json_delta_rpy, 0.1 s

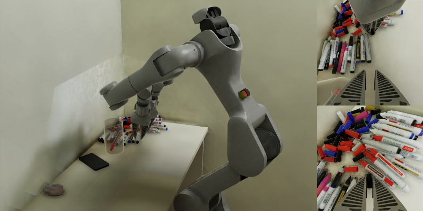R 543 -222 8, 30 -4 -95, -57 -81 -15, 16. L 454 -75 54, 33 -20 -92, -85 -49 -20, 25. Base. Camera -743 1300 894, 57 -74 -34, -79 -61 0

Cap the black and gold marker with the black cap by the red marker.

{"right": {"position": {"x": 0.0, "y": -0.5, "z": 0.4}, "grip": 0.14}, "left": {"grip": 0.20}}
